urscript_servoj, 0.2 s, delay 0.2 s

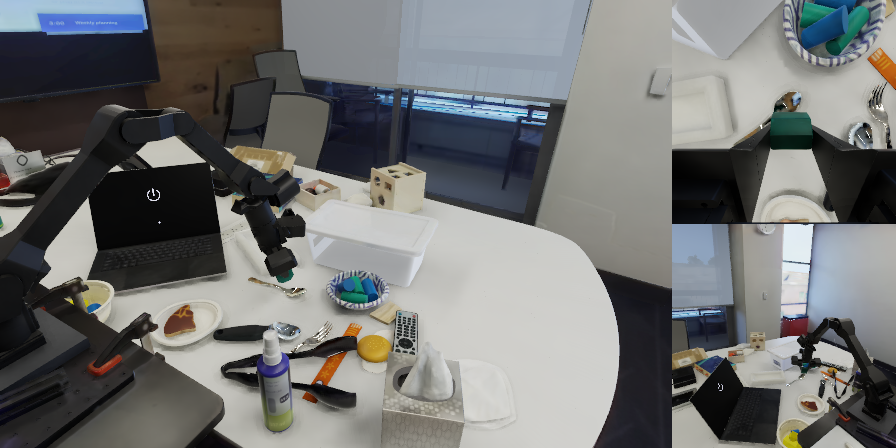R joints -13 140 91 -25 4 25, 480 -119 91, 26 -13 -96, -61 -79 -6, 37. Camera -146 -633 616, 77 45 -45, 51 -86 0
servoj([-0.2205, 2.4450, 1.5905, -0.4333, 0.0679, 0.4352])
rq_move(144)

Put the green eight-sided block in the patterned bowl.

servoj([-0.3470, 2.6782, 1.9958, -0.3823, 0.1241, 0.2815])
rq_move(159)
